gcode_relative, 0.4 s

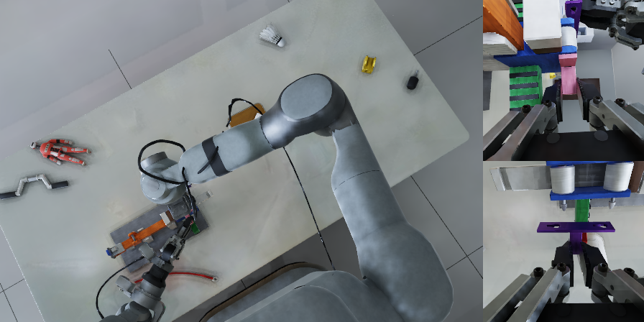R 442 45 139, 21 0 -98, 0 100 0, 12. L 337 52 128, 53 -85 -2, 4 0 100, 16. Camera 143 0 1365, 21 -12 -97, -48 -88 0

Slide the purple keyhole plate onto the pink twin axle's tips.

T1 G91 G1 X-0.4 Y6.7 Z-7.0 A-0.4 B0.0 C1.6 S0.0
T2 G91 G1 X0.0 Y0.0 Z0.0 A0.0 B0.0 C0.0 S0.0
